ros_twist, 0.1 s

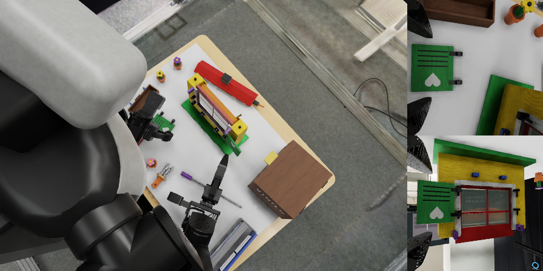R 296 -133 123, 86 50 -1, 2 -1 100, 92. L 189 121 23, 37 12 -92, 29 -96 0, 92. Camera 117 -236 1142, 15 19 -97, 78 -62 0

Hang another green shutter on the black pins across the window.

right_twist: {linear: {x: 0.000, y: 0.000, z: 0.000}, angular: {x: 0.00, y: 0.00, z: 0.00}}
right_gripper: {position: 0.092}
left_twist: {linear: {x: 0.013, y: -0.004, z: -0.029}, angular: {x: -0.05, y: 0.01, z: 0.06}}
left_gripper: {position: 0.092}
